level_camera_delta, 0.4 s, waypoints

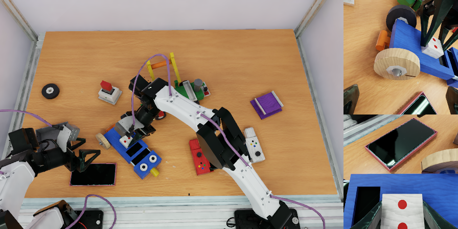R -146 802 254, -60 58 -56, -71 -6 70, 36. L -262 777 223, 68 57 46, 72 -42 -55, 88. Camera 863, 1 92 40, 100 -1 0

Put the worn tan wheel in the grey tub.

R495495495492499507485 L499503502502499501499
